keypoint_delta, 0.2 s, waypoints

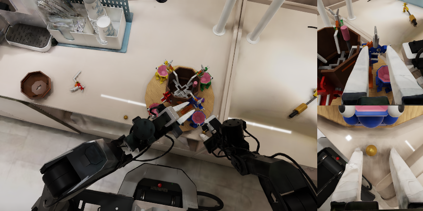R 183 922 161, -32 83 45, 81 0 58, 33. L 90 734 204, 80 17 57, 57 4 -82, 26. Camera 935, 0 96 28, 100 0 0

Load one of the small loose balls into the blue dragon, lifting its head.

R496500501495499497501499503 L500500500497500504503500496
